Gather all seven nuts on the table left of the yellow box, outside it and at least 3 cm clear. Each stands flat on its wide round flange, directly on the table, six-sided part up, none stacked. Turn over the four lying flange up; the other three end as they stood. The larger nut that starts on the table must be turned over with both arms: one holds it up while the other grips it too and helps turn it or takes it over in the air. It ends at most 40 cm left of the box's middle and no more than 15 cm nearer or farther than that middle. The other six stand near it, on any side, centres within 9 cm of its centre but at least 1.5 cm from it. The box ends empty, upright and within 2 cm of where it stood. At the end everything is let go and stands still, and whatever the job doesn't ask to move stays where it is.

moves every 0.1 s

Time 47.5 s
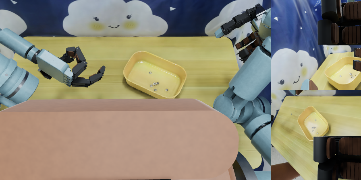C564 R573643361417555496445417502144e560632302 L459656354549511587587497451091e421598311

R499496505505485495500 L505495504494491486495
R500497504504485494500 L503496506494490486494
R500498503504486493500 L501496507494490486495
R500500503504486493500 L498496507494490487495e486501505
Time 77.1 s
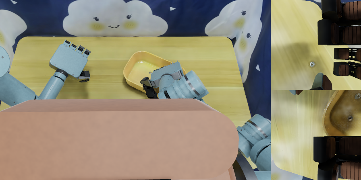C564 R529694340531576443454460421145e571658282 L445691370469594516501484599020e408606317

R502500502
R502500501
R502500501
hold
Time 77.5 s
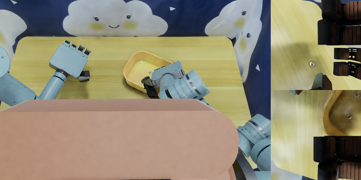C564 R530694341531576443454460421145e571659283 L445691370469594516501484599020e408607317

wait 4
L498506501
R500500499 L496511503
R500500498 L496513503
R500500498 L496510502
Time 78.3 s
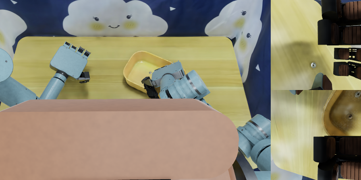C564 R530694340531576443454459421145e571659283 L444695371469594516501483599021e408610316

L496510502
L496512503
L495513503
L496510502
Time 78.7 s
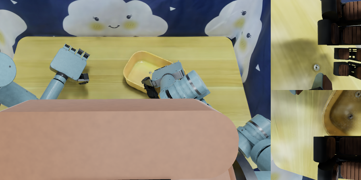C564 R530694340531576443454459421145e571659282 L442700372469594516501483599021e406615315

R500499500 L497510502
R500498500 L496512502
R500497500 L495512502
R500498500 L496509502
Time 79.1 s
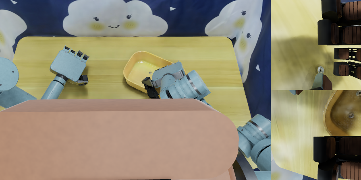C564 R531694340531576442454459421145e571659283 L440704373469594516501483599021e405619314

R500496500 L498504501
R500493500
R499489501501500501483
R499487502501500501483
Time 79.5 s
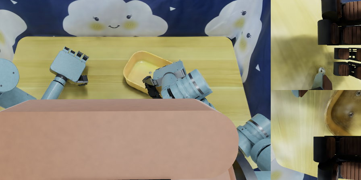C564 R531691340531576442453459421127e571658283 L440705373469594516501483599021e405619314

R499487502
R498486503501500501500
R498486503
R499486502501500501500
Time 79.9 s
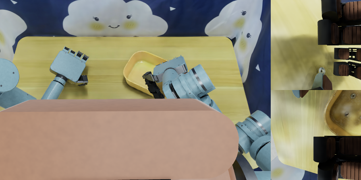C564 R531685341530577443454459421125e570656285 L440705373469594516501484599021e405619314

R499487502
R497490507503501503479
R496493511505501506479
R497494511505501505500
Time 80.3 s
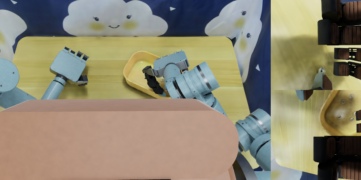C564 R529681344525581447456461419102e570655287 L440705373469594516501484599021e405619314

R497494511505502505500
R497496508504501504500
R497498508504500503480
R496497511505501505480
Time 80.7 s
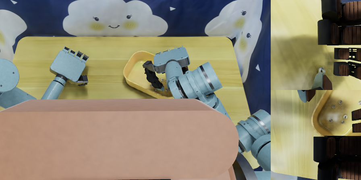C564 R527679348519585452457463418089e571656286 L440705373469594516501483599021e405619314

R496497512505501506500
R496497512505501505500
R498498507503501503500
R498498507503501503481
